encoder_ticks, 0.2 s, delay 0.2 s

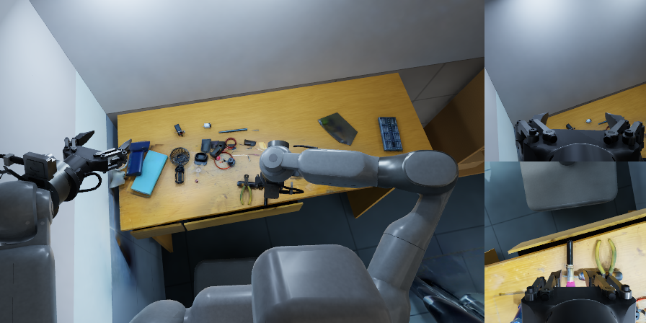R joints 46 59 -87 108 1 7 -69, 422 -58 90, 11 -1 -99, 11 99 0, 37. L joints 33 75 -8 -115 -135 27 33, 412 328 534, 79 -22 -58, -27 -96 -1, 89. Camera 40 56 1222, 40 -3 -92, -5 -100 1
2577,2718,1058,3272,2060,2130,1260,37,2422,2906,1963,745,514,2355,2427,89

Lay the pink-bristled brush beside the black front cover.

2518,2738,1013,3245,2004,2113,1318,36,2422,2906,1963,745,514,2355,2427,89
